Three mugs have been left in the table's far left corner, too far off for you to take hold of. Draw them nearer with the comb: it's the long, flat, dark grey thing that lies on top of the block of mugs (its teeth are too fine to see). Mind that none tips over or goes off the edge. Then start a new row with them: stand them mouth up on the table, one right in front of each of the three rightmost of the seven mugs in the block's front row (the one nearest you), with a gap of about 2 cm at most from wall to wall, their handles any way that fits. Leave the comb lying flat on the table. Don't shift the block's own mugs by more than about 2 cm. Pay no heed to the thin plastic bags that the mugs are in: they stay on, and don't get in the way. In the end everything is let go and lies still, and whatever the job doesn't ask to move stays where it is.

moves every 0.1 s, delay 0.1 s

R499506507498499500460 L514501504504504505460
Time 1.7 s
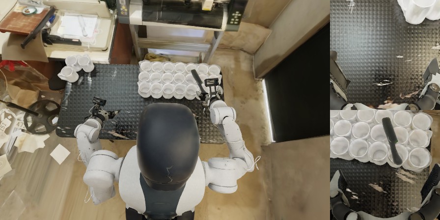C573 R565733355490560579599501512121e607741254 L419757338524556579596499471121e423746216

R498513514496497499460 L527502508508508510460
R498516518495496499460e510487513 L538503509509511511460
R498515519496497499464e513484514 L537503509509510511460
R502515519496498498476 L537503509510510511467
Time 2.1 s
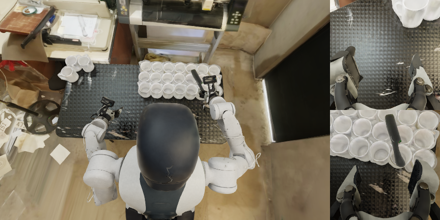C573 R564738361487565575599501516067e608739258 L431757342525549583590519461065e427746214

R500515518495497499489 L538503509510510511481
R499515519495496499500e502490516 L538505508509509512494
R498515519496497499500e504488516 L537505508509509512500
R500515519496497498500 L538504508509509512500
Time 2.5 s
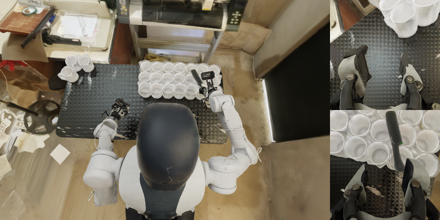C573 R564744367484569570598501521056e610736263 L443757345528542587581538456046e428745212

R499515518496497498500 L537504509509508512500
R498514519496497499500 L538504509510508512500
R497515519495496499500e497491518 L537503509510508513500
R497515519495497499500e498489519 L537504509510508513500
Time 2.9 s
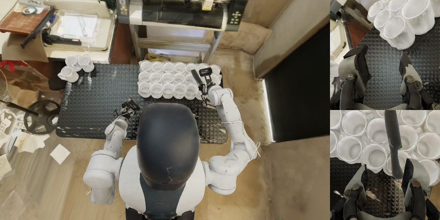C573 R564751374482574565597501525056e608734269 L457759348530533589568558455046e425745214

R500514519496497498500 L537503509510507513500
R499514519496497498500 L538503509510507513500
R497514518496497498500 L538502510511507513500
R497514519496497498500 L537503510511506513500
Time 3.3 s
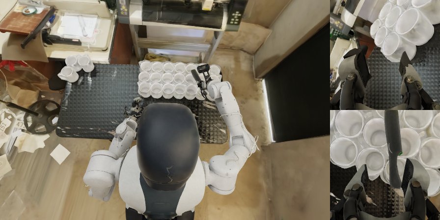C573 R564758382481579559595500530056e606730277 L473760352533524592549578462046e422748221

R498515519496497499500e492490519 L537503509511506513500
R498515519495497499500e492489519 L537503509511505513500
R499514518495496498500 L536503510511504514500
R497514519496496498500 L537503510510504514500
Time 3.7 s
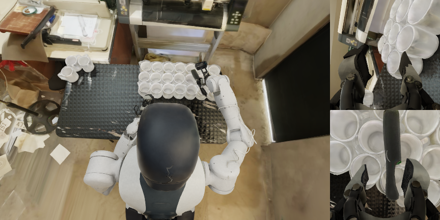C573 R564764390480583552594500535056e602728284 L487761355535514593531592474046e423750229

R496515518496497498500 L537501510511504513500
R497513517496497498500 L534501510511503512500
R497510515497498499500 L528502508508502510500e495503531
R498508513498499499500 L523501507506502508500e490501531
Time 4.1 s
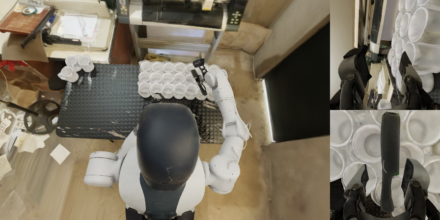C573 R563770396480586547592500539056e596725291 L499762358536507593515598487046e426753237

R498505507 L514500504505502506500
R498503506499499499500 L511500503504501504500
R499504506e496491508 L510501503504501504500e492498520
R499504507499499499500e496491508 L512500503504501504500e489497525
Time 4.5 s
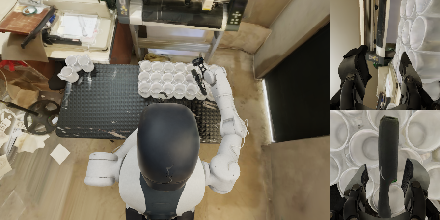C573 R562772399480587545591500541056e593723294 L505762359537503593508599493046e424753245

R501503505 L510500503503501505500
R500502505499499500500 L509500502502501503500
R498502504 L507500502502501503500e494497517
R499502504499499499500 L506500502502500503500e491495521
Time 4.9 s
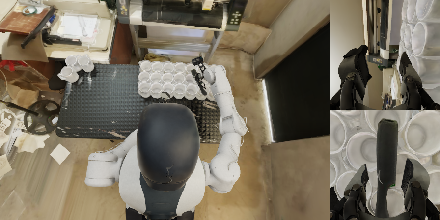C573 R563773400480588544591500542056e592721296 L508762360538502593504600496046e423752251

R499502504 L507500503503501503500
R499501503 L507500502503501502500
R499501502 L503500501
Le496497508
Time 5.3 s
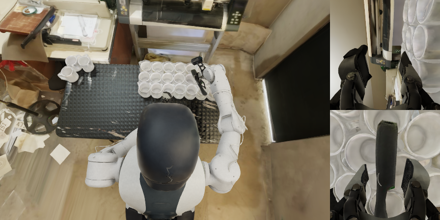C573 R563774401480588543591500542056e591720297 L510762361538500592500600500046e421751256

Le495497507
hold
hold
hold
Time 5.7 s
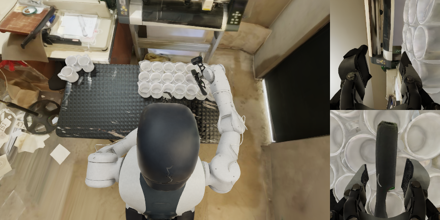C573 R563774401480588543591500542056e590720297 L510762361538500592500600500046e421751258

hold
R500507500
R500513500
R500517498
R500515498
R500512498499501500500
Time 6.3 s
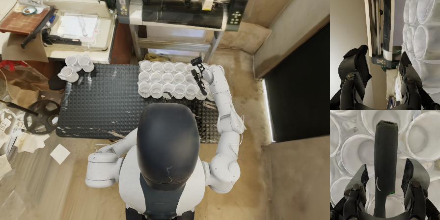C573 R563779402480588543591499542056e589721297 L510762361538500592500600500046e421751258

R500510499
R500509499
R500509498
R500508498
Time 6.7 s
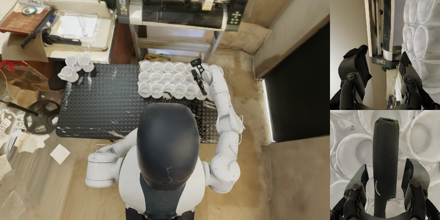C573 R563782402481588543591500542056e589722297 L510762361538500592500600500046e421751258

R500508498
R500505499
R500503499
hold
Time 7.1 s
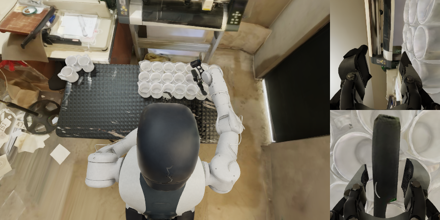C573 R563783401481588543591500542056e588722297 L510762361538500592500600500046e421751258

hold
hold
R500501499500501500460
R500501499500501500460
R500501500500500500460
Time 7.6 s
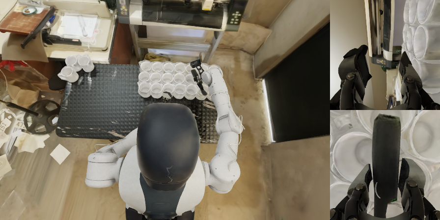C573 R562783401481588543591500541042e588722297 L510762361538500592500600500046e421751258

R500500500500500500460
R501500500500500500460
R501500500500500500460
R501478500
R501456500
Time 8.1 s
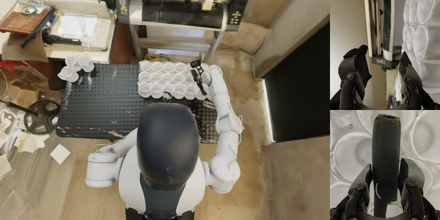C573 R562782400481589542591500542042e589722297 L510762361538500592500600500046e421751258

R500462503
R501483504
hold
hold
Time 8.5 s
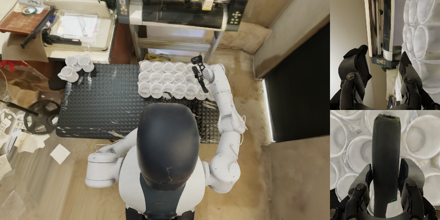C573 R562773402481588543591499542042e590720297 L510762361538500592500600500046e421751258

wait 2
R486495496
R472491494
R468490494
R467492493
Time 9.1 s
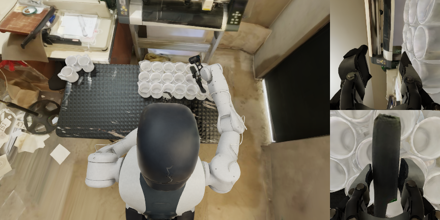C573 R556770400481588543591500541042e589720298 L510762361538500592500600500046e421751258

R467491492
R468492493
R467493494
R465494493
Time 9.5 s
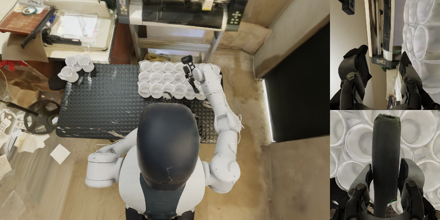C573 R545767398481588543591500541042e586721299 L510762361538500592500600500046e421751258

R467493493e491495506
R467494494e491494506
R467495495
R467495494
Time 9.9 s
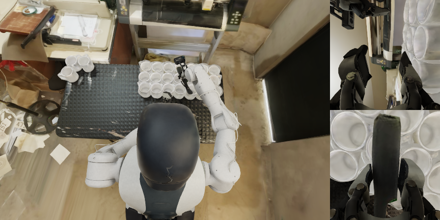C573 R531765396481588543591500540042e581720301 L510762361538500592500600500046e421751258

R466496493
R465497493
R467499493
R467499493
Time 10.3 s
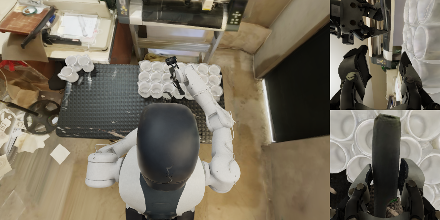C573 R519765394481588543591500541042e575720303 L510762361538500592500600500046e421751258

R468499494e484492506
R468499493e485491506
R482498497
R485499498
